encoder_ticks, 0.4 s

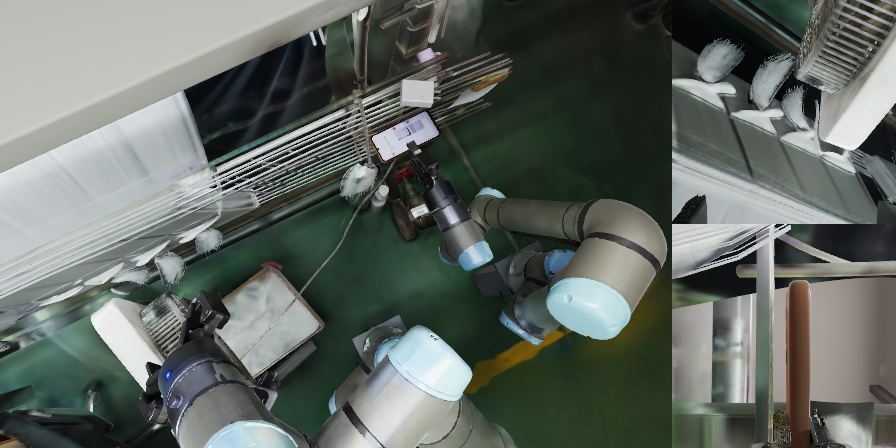R joints 115 -77 141 -243 -116 91, 450 -15 705, 100 0 -1, 1 1 100, 12. L joints 110 -110 60 -78 -81 -12, 269 536 1096, 50 35 -79, -58 81 -1, 88. Camera 211 318 1667, 16 -8 -98, -45 -89 0
3361,1167,3654,-716,733,3083,12,3300,797,2733,1162,1126,1912,88

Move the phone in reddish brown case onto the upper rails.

3379,1064,3671,-586,716,3103,0,3300,797,2733,1162,1126,1912,88
